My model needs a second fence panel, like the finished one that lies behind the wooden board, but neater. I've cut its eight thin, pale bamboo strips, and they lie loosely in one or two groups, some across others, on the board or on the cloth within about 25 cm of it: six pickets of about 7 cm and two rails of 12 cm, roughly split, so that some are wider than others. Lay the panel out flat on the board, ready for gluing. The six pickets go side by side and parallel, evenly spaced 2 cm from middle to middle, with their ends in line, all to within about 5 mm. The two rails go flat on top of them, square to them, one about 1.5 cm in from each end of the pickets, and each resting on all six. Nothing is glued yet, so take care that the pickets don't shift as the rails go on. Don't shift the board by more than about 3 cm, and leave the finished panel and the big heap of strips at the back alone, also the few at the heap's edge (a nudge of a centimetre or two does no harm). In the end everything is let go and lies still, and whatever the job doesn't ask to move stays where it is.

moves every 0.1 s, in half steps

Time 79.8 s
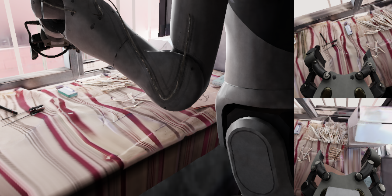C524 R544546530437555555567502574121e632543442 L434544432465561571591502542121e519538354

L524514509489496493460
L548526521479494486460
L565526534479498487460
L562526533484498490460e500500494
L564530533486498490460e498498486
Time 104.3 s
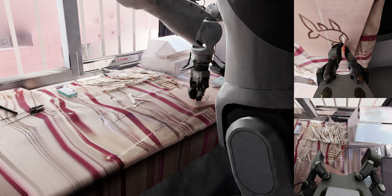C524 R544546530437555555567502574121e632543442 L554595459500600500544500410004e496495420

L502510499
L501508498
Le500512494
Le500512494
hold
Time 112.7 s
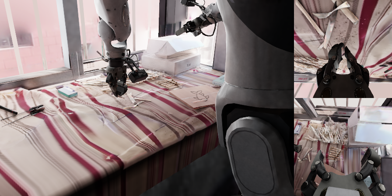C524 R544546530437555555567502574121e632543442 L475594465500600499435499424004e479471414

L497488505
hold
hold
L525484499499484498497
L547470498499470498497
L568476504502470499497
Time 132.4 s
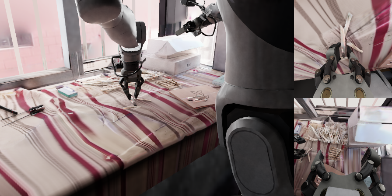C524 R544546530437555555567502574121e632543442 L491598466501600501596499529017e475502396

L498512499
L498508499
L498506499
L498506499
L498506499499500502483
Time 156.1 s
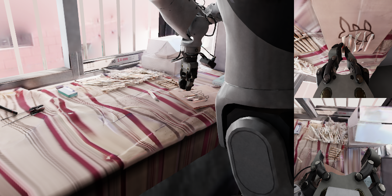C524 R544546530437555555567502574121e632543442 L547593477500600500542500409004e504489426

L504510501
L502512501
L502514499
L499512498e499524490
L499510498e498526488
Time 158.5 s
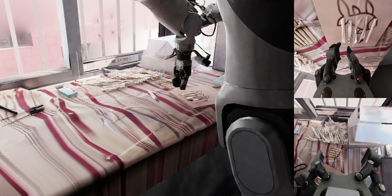C524 R544546530437555555567502574121e632543442 L538589473500600500539500408017e493489421

L440500468500502500500
L440500468500504500500
L434498468500506500500
L434498470
L436498469500504500500
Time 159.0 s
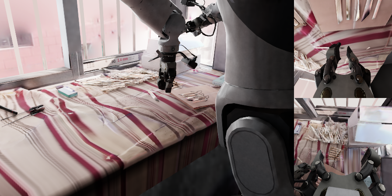C524 R544546530437555555567502574121e632543442 L523589465501600500535500406017e481487412

L433500466500506500500e455496455
L432500469501504502500e459498454
L438500469500504500500
L438498469
L434498470500502500500
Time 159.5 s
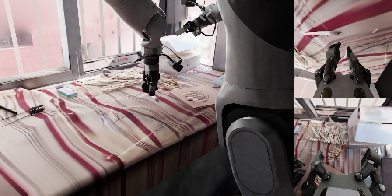C524 R544546530437555555567502574121e632543442 L507589457501600500530500405017e471485402

L441498472500504500500
L448498474499506502500
L456500478e482500468
L471500486e486504475
L480500489499502498500
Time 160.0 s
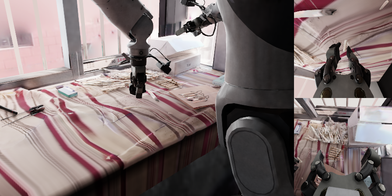C524 R544546530437555555567502574121e632543442 L497589453500600500527500404017e467483395

L483500491
L478502490502502499500
L481502491
L485502492500502500500
L488504493498504501500
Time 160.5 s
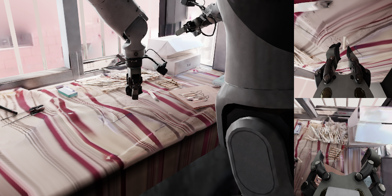C524 R544546530437555555567502574121e632543442 L493590450501600500524500403017e465483392

L486506494
L488508495501504502500
L490506495e499488504
L496504493e500488506
hold
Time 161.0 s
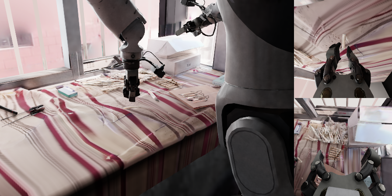C524 R544546530437555555567502574121e632543442 L491592449500600500522500402017e465482393

hold
hold
L500514500499504498500
L498528501500508500500
L497532497
L501528496
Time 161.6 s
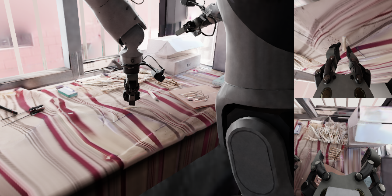C524 R544546530437555555567502574121e632543442 L491596450500600500518500402017e466484394

L499522498
L499516498
L499512498
L500508500e504494511
L500506500e504492511
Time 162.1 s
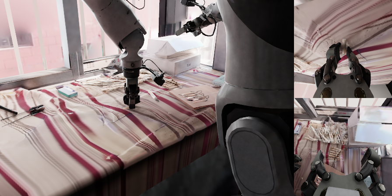C524 R544546530437555555567502574121e632543442 L491599450500600500518500402017e467485395

L499506498
L499506496500500500483
L499506496500500500483
L500504494498500499492
L498504494
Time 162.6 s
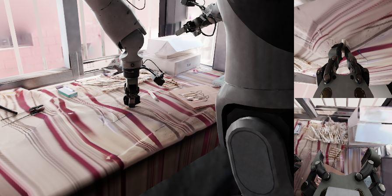C524 R544546530437555555567502574121e632543442 L491599450501600501518500402004e467484396

L498504494
L498504494
L498494494
L498486494
L499470496
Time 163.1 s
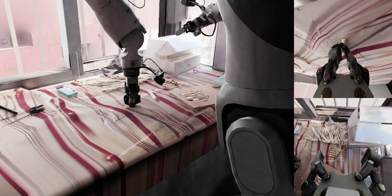C524 R544546530437555555567502574121e632543442 L491597449501600500518499402004e467484395

L498456501
L497470503
L495488504
hold
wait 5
L523486514500496500497
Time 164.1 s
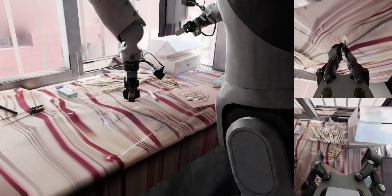C524 R544546530437555555567502574121e632543442 L491592450500600499519499402004e466481395

L546472528500492500497
L565478541502492499497
L567492540502494499497
L566502536500496500497
L566502536500494500497
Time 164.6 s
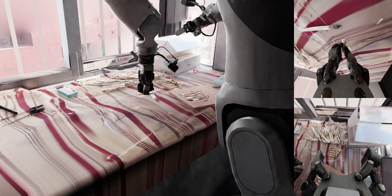C524 R544546530437555555567502574121e632543442 L505589459500600500526500403004e472482403

L568502538500494500497
L566502536499494498497e537532533
L566502536499494498497e539534530
L570502537499492498497
L570502537
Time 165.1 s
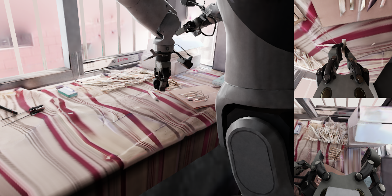C524 R544546530437555555567502574121e632543442 L521589468500600500532500405004e482488412

L567502536500494500497
L566502536500492500497
L567500536499494498497
L565500534500494500497e555530523
L558502532500492500497e551530518
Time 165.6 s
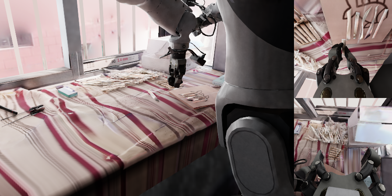C524 R544546530437555555567502574121e632543442 L536589477500600500537500407004e494493420

L554504525499494498497
L537512518499494498497
L529518512499494498497
L521518508500494500497
L519516507
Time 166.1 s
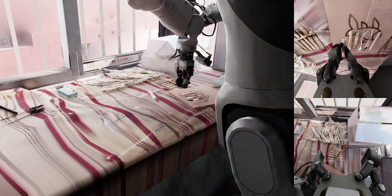C524 R544546530437555555567502574121e632543442 L544592482500600500542500409004e503497423

L514512504
L508512500e511520495
L504514499e508522493
L505516496
L502512499
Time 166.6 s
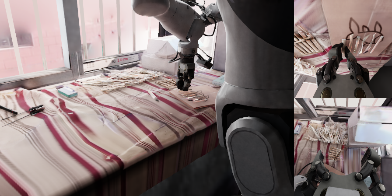C524 R544546530437555555567502574121e632543442 L545595482500600500543500409004e506500422

L504510499
L504510499
L503508497
L504504499
L504502499
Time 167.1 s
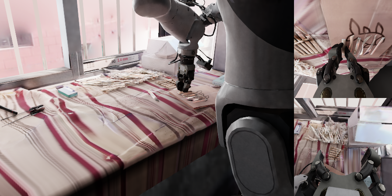C524 R544546530437555555567502574121e632543442 L545596482500600500543500409004e507500422

L504502499
L504502499
L504502499
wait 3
L500500500500498500514
L500500500500498500507
hold
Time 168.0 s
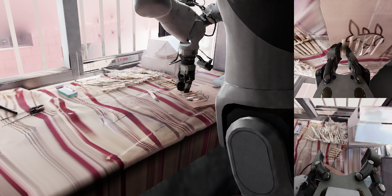C524 R544546530437555555567502574121e632543442 L545596482500600500543500410012e507500422

hold
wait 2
L500488500
L500476500
L482464482500512500507
L465458462500522500507
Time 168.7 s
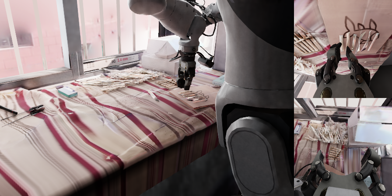C524 R544546530437555555567502574121e632543442 L544591479500600500538499407014e502498421

L453474450500522500505
L452490446502520499500
L454500445500518500500e437498459
L454500445500518500500e443500457
L458498444500518500500
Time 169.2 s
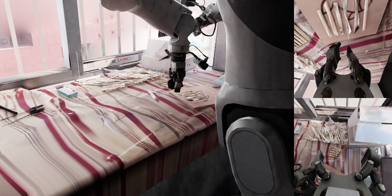C524 R544546530437555555567502574121e632543442 L533589466501600500521500402017e485496412

L456498446500516500500
L454498447500518500500
L451500444500518500500
L454500445501516502500
L459500450501518502500
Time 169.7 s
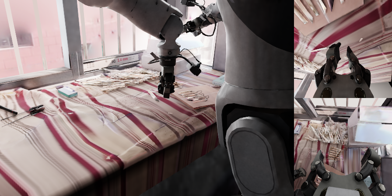C524 R544546530437555555567502574121e632543442 L522589452500600500505500400017e474492401

L466498456498518501500
L467498462498514501500
L478498477500508500500
L484502482500510500500
L484502482500514500500
